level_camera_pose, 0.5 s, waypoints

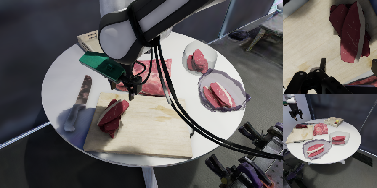R -51 453 449, -1 100 -3, -80 1 60, 80. Camera 606, 2 71 70, 100 -3 0
R487613362499600497420501560080

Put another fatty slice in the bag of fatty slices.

R481616361500600500421500562080
